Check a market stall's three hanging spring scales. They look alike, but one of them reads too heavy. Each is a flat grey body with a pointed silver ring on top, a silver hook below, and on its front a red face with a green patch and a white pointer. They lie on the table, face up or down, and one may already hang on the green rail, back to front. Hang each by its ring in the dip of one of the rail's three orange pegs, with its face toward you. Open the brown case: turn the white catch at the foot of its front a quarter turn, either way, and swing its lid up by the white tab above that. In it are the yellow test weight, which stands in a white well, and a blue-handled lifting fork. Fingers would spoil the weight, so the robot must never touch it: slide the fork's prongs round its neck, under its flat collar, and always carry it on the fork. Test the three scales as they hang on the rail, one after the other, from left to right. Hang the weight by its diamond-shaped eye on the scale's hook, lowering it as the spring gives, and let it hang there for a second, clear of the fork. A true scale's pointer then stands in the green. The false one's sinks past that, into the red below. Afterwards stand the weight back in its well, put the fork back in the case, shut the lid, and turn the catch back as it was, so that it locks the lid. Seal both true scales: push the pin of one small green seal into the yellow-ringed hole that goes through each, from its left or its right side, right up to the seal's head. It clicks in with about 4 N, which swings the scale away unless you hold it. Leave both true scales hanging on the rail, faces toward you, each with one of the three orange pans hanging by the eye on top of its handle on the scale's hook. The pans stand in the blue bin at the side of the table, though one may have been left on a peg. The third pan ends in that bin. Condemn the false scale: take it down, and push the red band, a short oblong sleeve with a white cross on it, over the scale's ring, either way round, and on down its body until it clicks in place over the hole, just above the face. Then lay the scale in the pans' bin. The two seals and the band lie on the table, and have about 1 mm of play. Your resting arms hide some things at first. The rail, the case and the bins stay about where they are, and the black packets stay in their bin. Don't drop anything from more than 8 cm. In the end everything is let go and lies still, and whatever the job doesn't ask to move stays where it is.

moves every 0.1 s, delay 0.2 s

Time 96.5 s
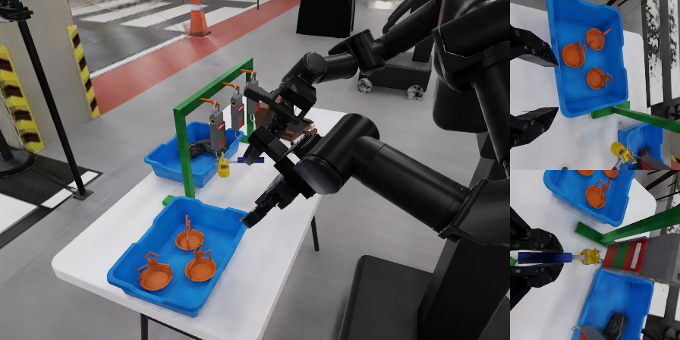C535 R491648475445583500501501600018e586585531 L496643409447580528546500589066e590584342

R496517503
R499517502
R501515499
R502510499
R502508499
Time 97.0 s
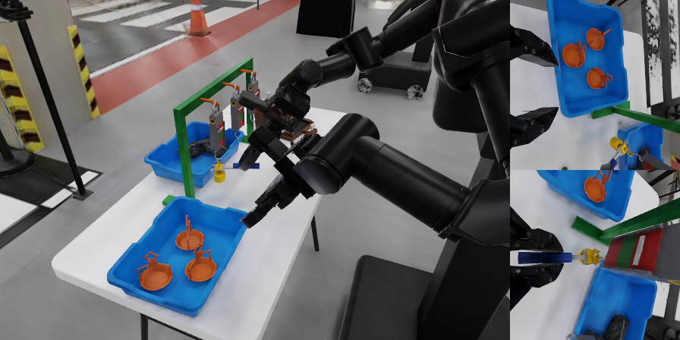C535 R489655476445583500501501600018e584584530 L496643409447580528546500589066e590584342

R501508499
R502510499e497497500
R502510500e497496500
R500508503
R500508503
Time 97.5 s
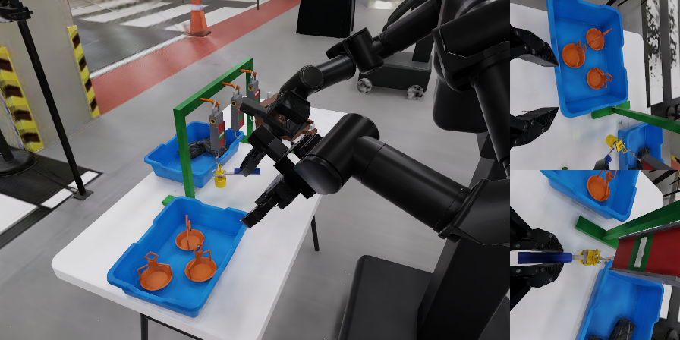C535 R489658475445583499501501600018e584584529 L496643409447580528546500589066e590584342

R500505501
R501503499
R501502499
R501502499
R501502499
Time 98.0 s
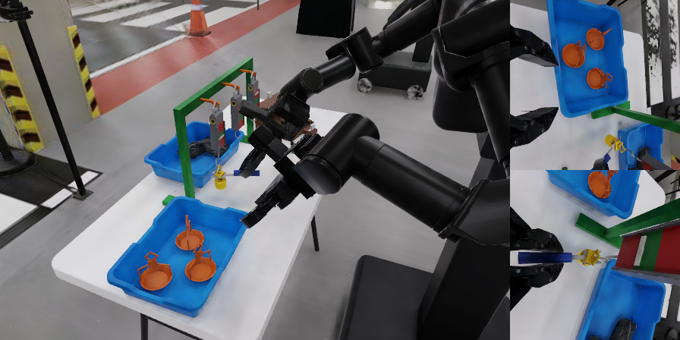C535 R489660476445583500501501600018e584584529 L496643409447580528546500589066e590584342

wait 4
R500504500
R500507500
R501508501
R501508500
R500508500
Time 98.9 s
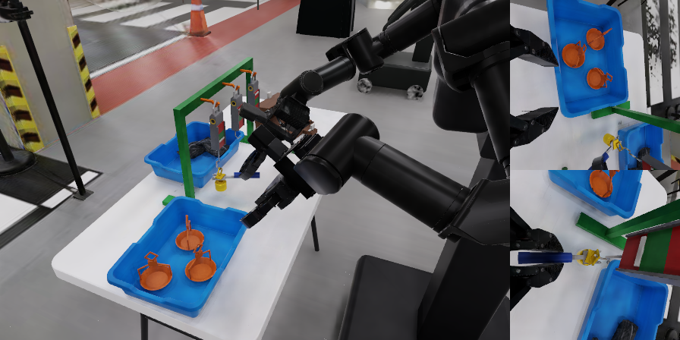C535 R489662476445583500501501600018e584585528 L496643409447580528546500589066e590584342

R500508500
R500505501
hold
Re497496501
Re497496501
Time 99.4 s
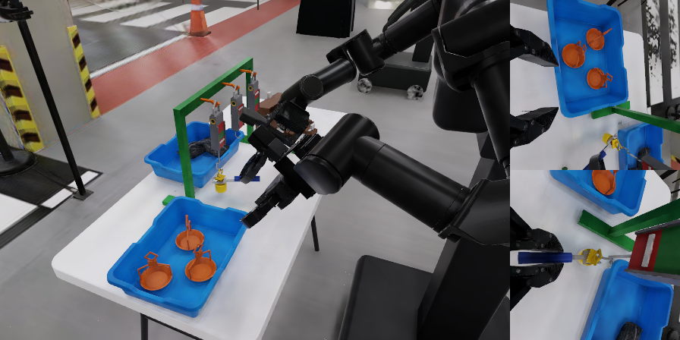C535 R489665476445584500501501600018e584585528 L496643409447580528546500589066e590584342

R499498502
R499499502
hold
hold
hold
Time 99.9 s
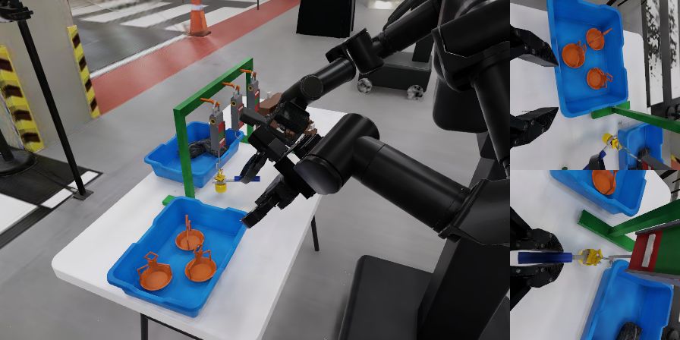C535 R489665476445584500501501600018e584585528 L496643409447580528546500589066e590584342

hold
hold
R508500500
R517500499
R522502498
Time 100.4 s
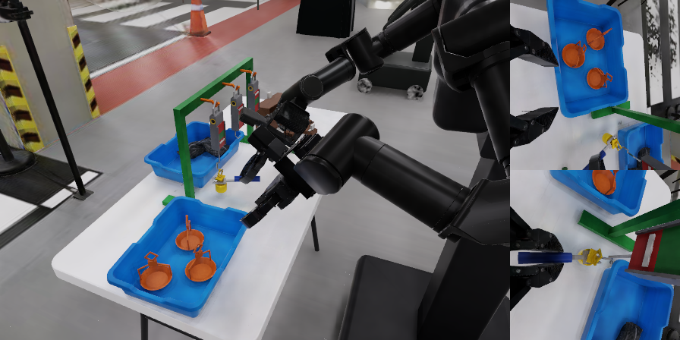C535 R489665476445583500501501600018e584585528 L496643409447580528546500589066e590584342

R523503496
R514502497
R506502497
hold
hold
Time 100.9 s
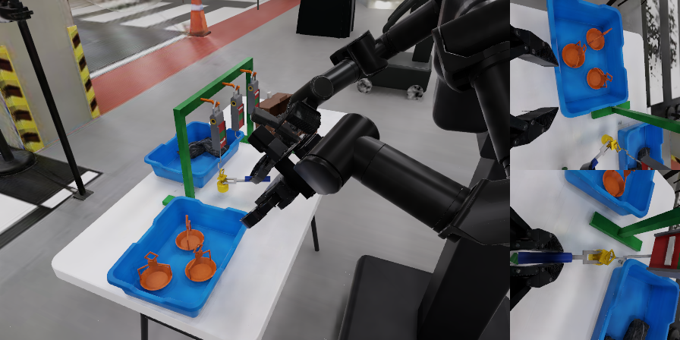C535 R497665476445583500501501600018e589587533 L496643409447580528546500589066e590584342

hold
hold
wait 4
R492500500
R484500500
R479499503
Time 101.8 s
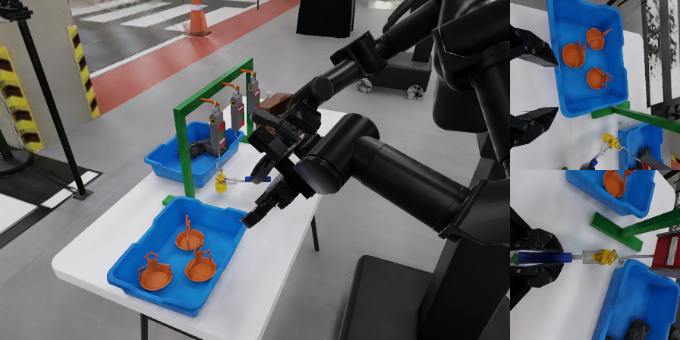C535 R497666475445584499501501600018e588587532 L496643409447580528546500589066e590584342

R479498504
R485499504
R491499503
R496488502
R498476501
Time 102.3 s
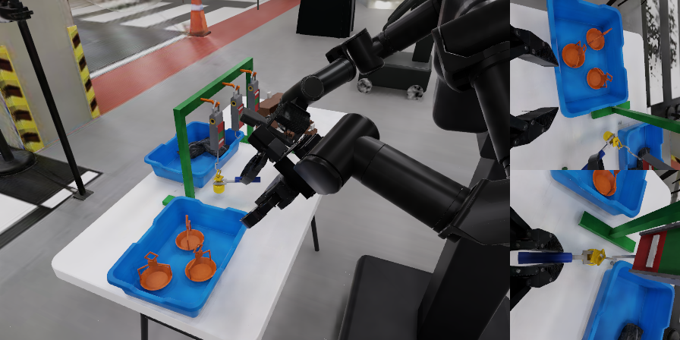C535 R489666476445584500501501600018e584584528 L496643409447580528546500589066e590584342

R497469501
R497469502
R498471501
R499471501
R505479499e498492509
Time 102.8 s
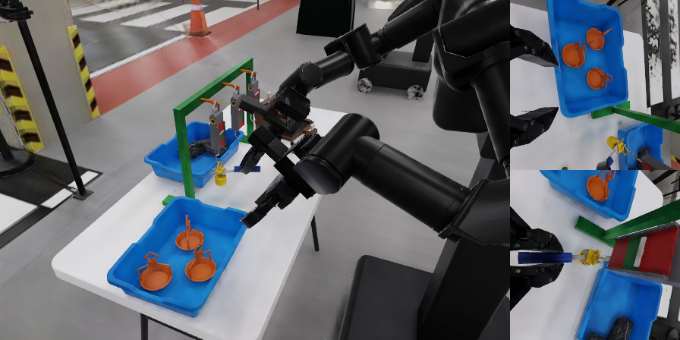C535 R489654476446584500501501600018e583582531 L496643409447580528546500589066e590584342

R509485498e501495509
R512494498
R511498499
R510501500
R508500501
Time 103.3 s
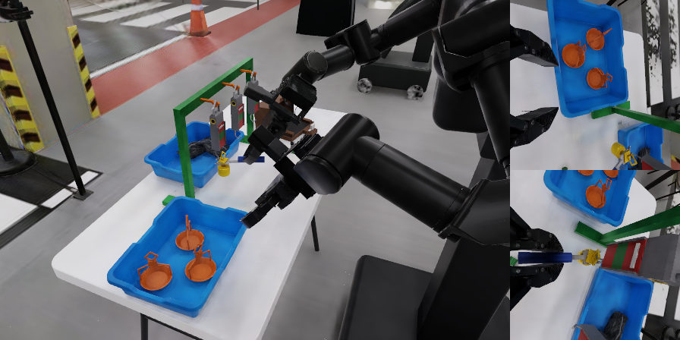C535 R493646475445583500501501600018e583580535 L496643409447580528546500589066e590584342

R508500500
R508500500
R508500500
R506500501
R503501501
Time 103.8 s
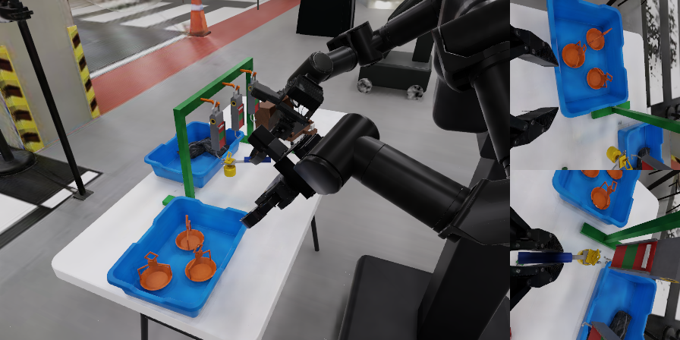C535 R498646475445584500501501600018e586581537 L496643409447580528546500589066e590584342

Re498496502
Re497496502
R499498501
R498498501
R498499501
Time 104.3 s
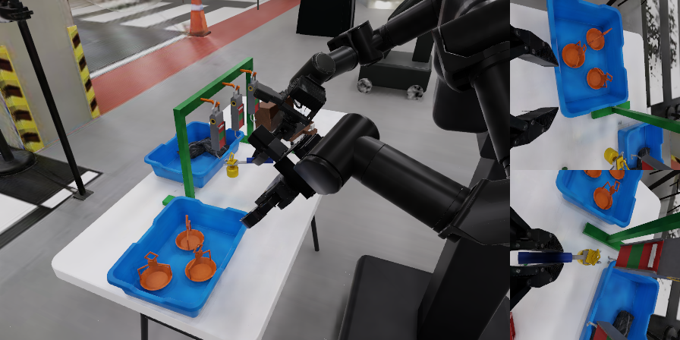C535 R499647474445584500501501600018e586581538 L496643409447580528546500589066e590584342

R499499501
hold
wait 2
R505500513500502500490
R511499526500505500490
R514500532500507499490
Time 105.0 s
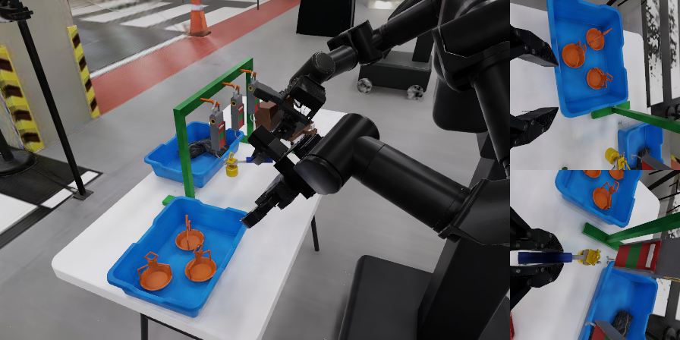C535 R499646476445583500501501600018e587581540 L496643409447580528546500589066e590584342

R514500527500506499490
R513499525500506500490
R511500522499505500490
R510501517499504500490
R505500509
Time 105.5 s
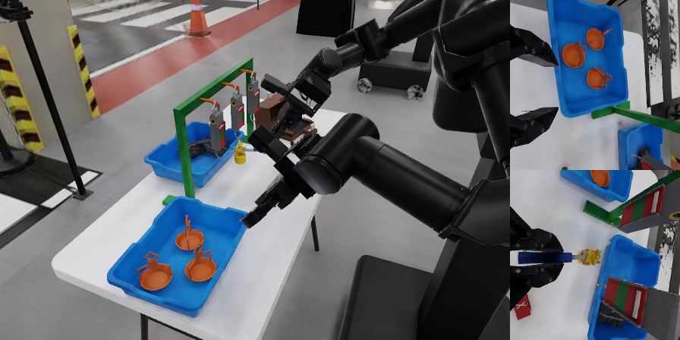C535 R505646492446584507513500599018e594582548 L496643409447580528546500589066e590584342

R505500506500502500490
R505500508
R505501509500502499490
R504500507
R503500505499502500490
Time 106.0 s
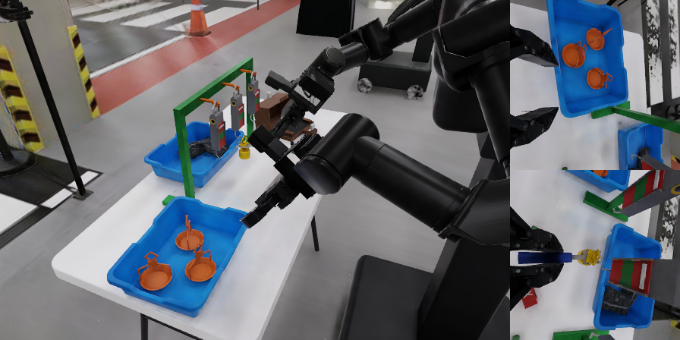C535 R507646496446584509516500599018e598582552 L496643409447580528546500589066e590584342

R504501506
R504501506
R503500506500501500490
R502500502
hold
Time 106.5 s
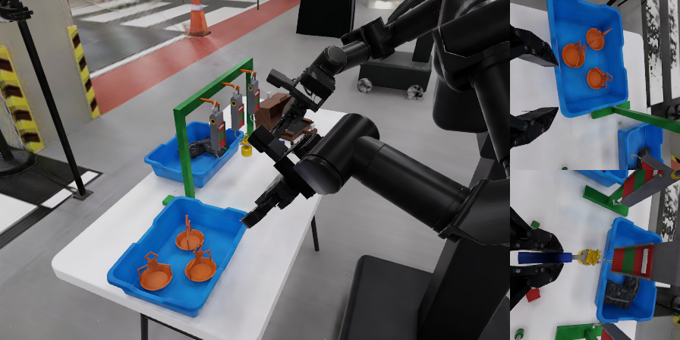C535 R509646500446584510519500598018e600582554 L496643409447580528546500589066e590584342

hold
hold
R493502502
R484503504
R482504507
R484504506
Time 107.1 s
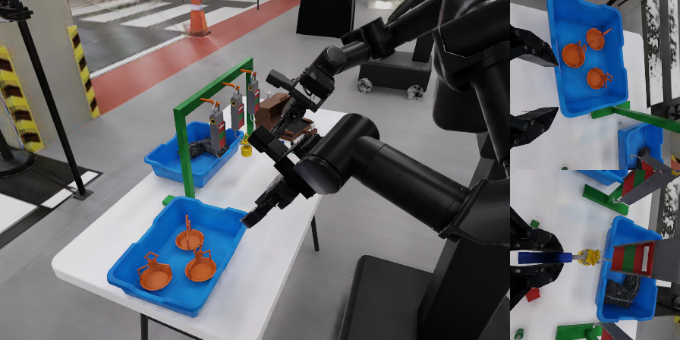C535 R507647500447584510519501598018e599582553 L496643409447580528546500589066e590584342

R490510505
R493514503
R498518502
R500518500
R502517500
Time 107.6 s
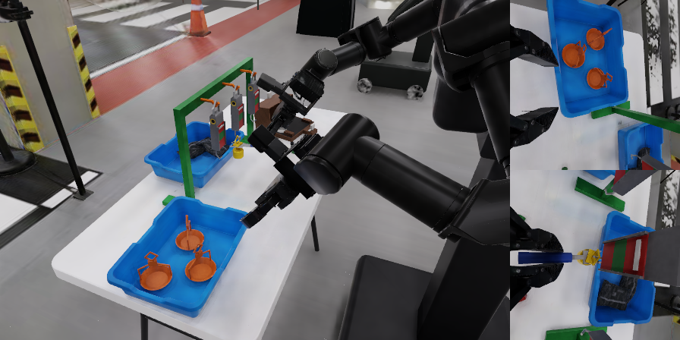C535 R501651503446583510519500598018e597581551 L496643409447580528546500589066e590584342

R502510500
R502508500
R501509499
R501511499
R502510499
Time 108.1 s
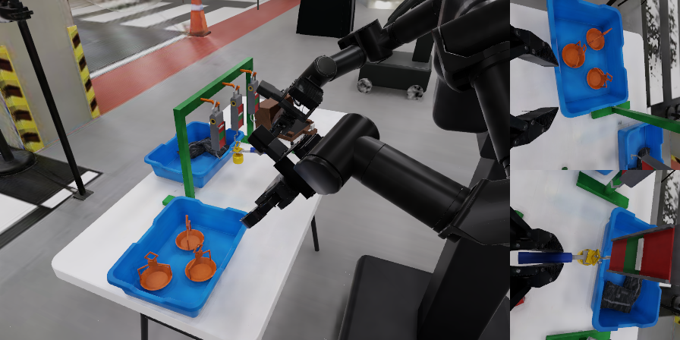C535 R501656503446584510519500598018e597583550 L496643409447580528546500589066e590584342

R502509500
R502509500
R501507500
R501504499
R501502499
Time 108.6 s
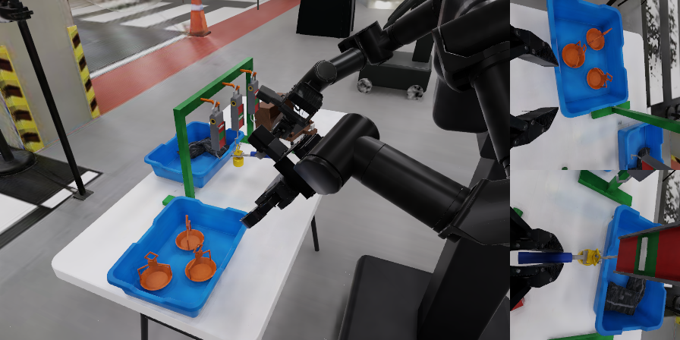C535 R501660503446584510519500598018e597584549 L496643409447580528546500589066e590584342

R501502499
R501502500
R502502500
R501502500
hold
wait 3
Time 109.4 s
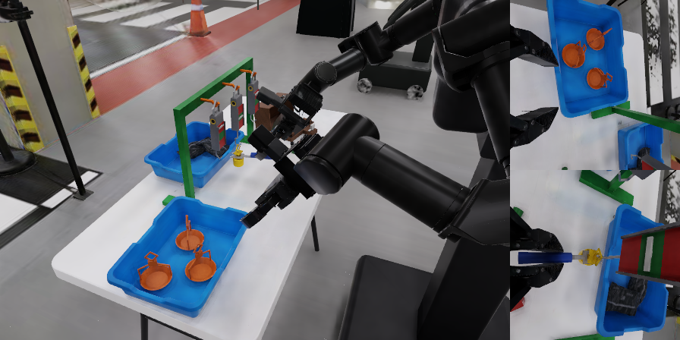C535 R501660503446584510519500598018e598584549 L496643409447580528546500589066e590584342

R508500498
R516500496
R521502495
R521502495
R513501497
R504500499
hold
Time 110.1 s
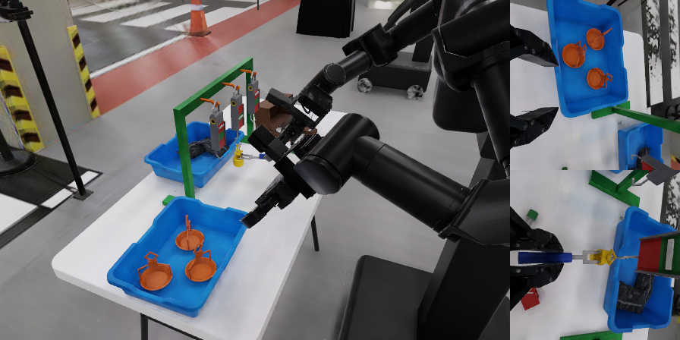C535 R510661501447584510519500598018e601586551 L496643409447580528546500589066e590584342

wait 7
R492499501
R484500503
R480500504
R481500505
R487500503
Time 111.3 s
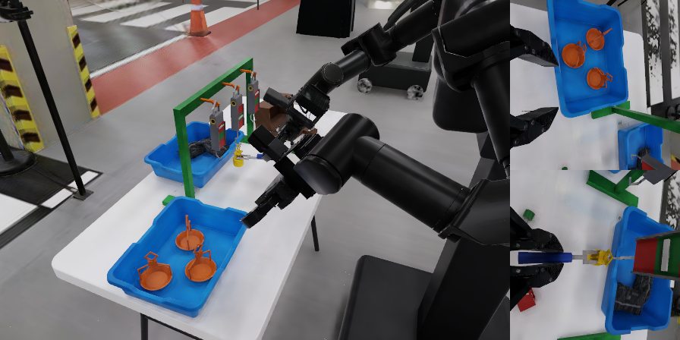C535 R505661502446584510519500598018e600585550 L496643409447580528546500589066e590584342

R492500502
R498491500
R499480499
R498474499
R498475499e501498503
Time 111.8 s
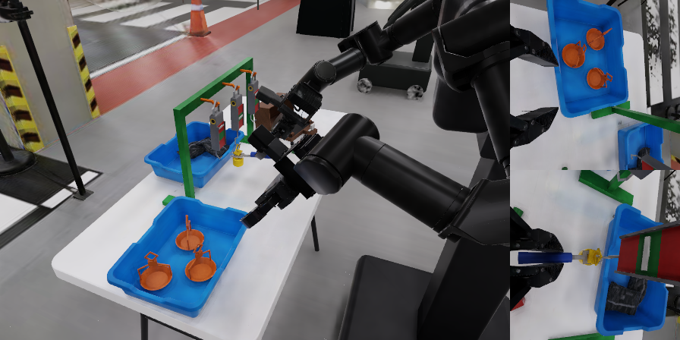C535 R501657503447584510520500598018e597583549 L496643409447580528546500589066e590584342

R501479499e503500502
R505483497
R510489495
R513493494
R510498495
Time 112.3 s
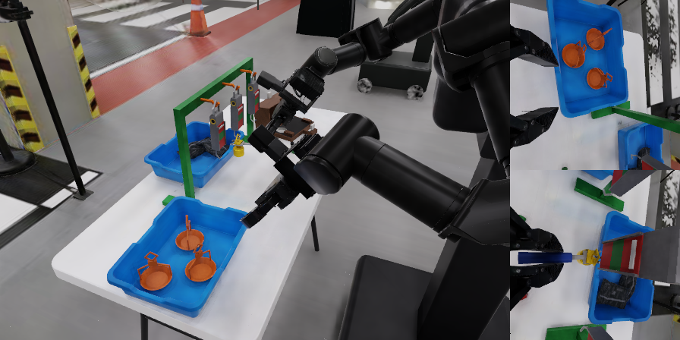C535 R503647502446584511520500598018e598582551 L496643409447580528546500589066e590584342

R508500496
R508500497
R509500497
R509501498
R508501498
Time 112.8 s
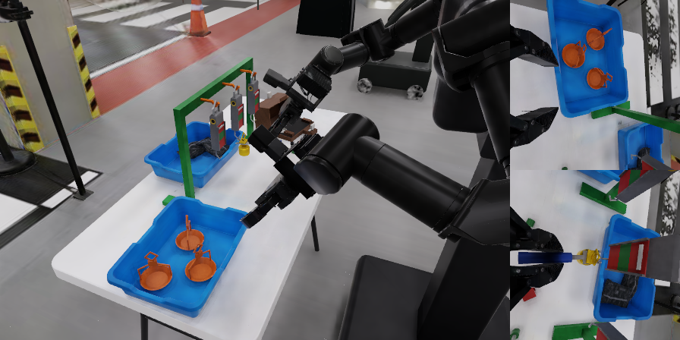C535 R507646501446584511519500598018e600583552 L496643409447580528546500589066e590584342

R508501497
R508501497
R505501498
R502501499
hold
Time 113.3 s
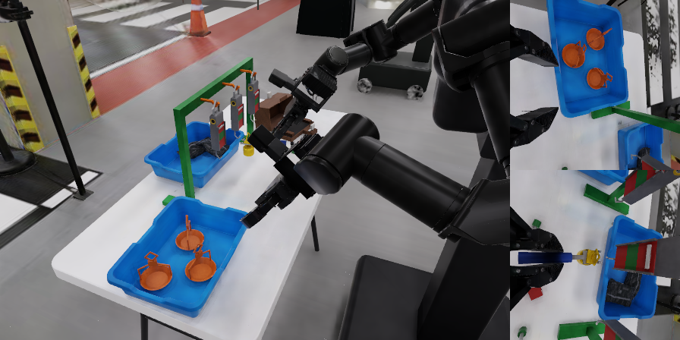C535 R510646500446584510519500598018e603583554 L496643409447580528546500589066e590584342

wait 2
R506501512500503500490
R510500525500506500490
R512500532500507500490
R512499530500506500490
R507500517500504500490
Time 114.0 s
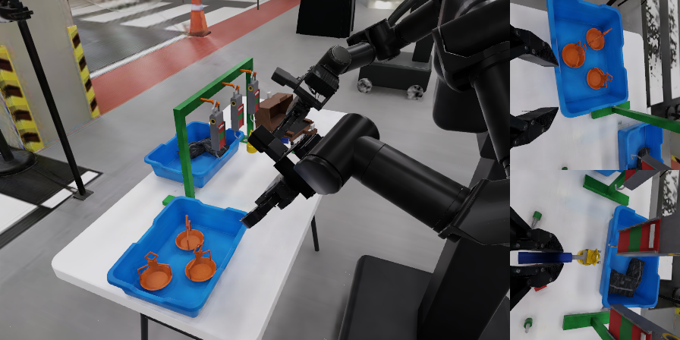C535 R514646509447584514526500597018e607583557 L496643409447580528546500589066e590584342

R506499515500504500490
R507499517499504500490
R507499520500504500490
R504499510
R503499507499501500490
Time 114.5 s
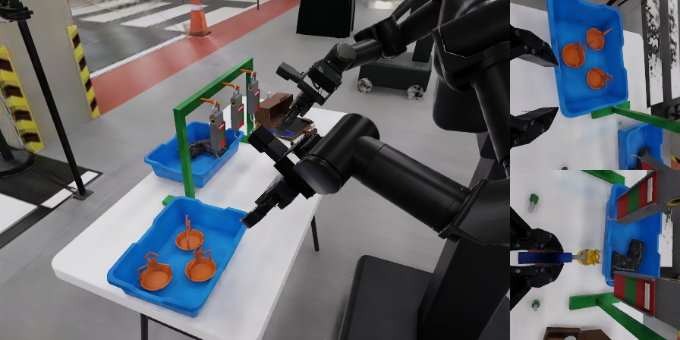C535 R517646518449584518532500595018e613582561 L496643409447580528546500589066e590584342

R503500509499502500490
R503500511
R503500507500502500490
R503499507
R502499506500502500490
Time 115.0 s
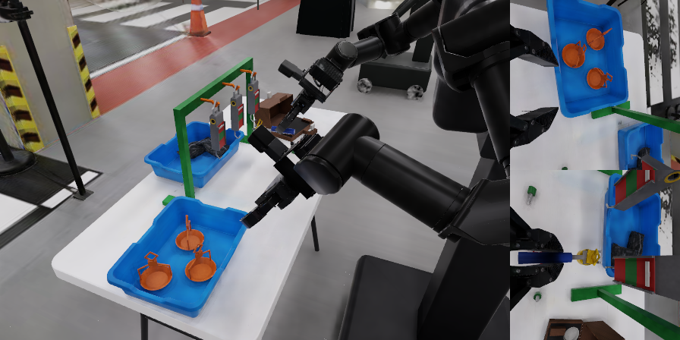C535 R519646523449584519536500593018e616580564 L496643409447580528546500589066e590584342

R502500507
R502500506
R501500504
hold
hold
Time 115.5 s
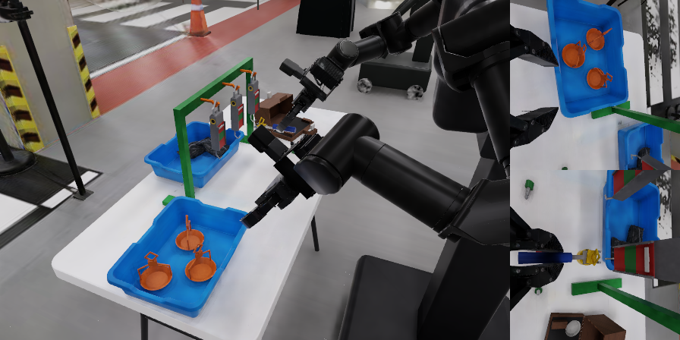C535 R520646526450584520538500593018e617580565 L496643409447580528546500589066e590584342

hold
R493501503
R486502508
R483502510
R484503509
R489509505
